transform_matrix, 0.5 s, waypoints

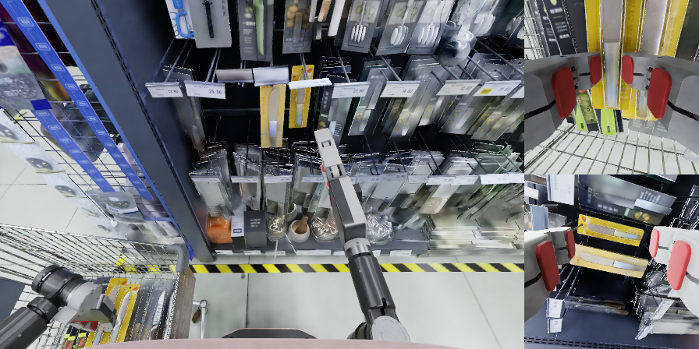R 544 -149 993, 100 6 -6, -4 -24 -97, 106. L 220 566 494, -7 20 -98, -1 -98 -20, 33. Base. Camera 80 1 1461, 64 2 -77, 1 -100 -2
right matrix: 0.076 -0.039 0.996 0.544 -0.970 -0.235 0.065 -0.149 0.232 -0.971 -0.056 0.993; gripper: 0.106
left matrix: 0.997 -0.005 -0.072 0.220 0.009 -0.980 0.198 0.566 -0.072 -0.198 -0.978 0.494; gripper: 0.033
base: 0.000 0.000 0.000

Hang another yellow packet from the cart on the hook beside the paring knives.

right matrix: 0.076 -0.039 0.996 0.544 -0.970 -0.234 0.065 -0.149 0.231 -0.971 -0.056 0.993
left matrix: 0.997 -0.005 -0.072 0.219 0.010 -0.981 0.196 0.566 -0.071 -0.196 -0.978 0.491; gripper: 0.031
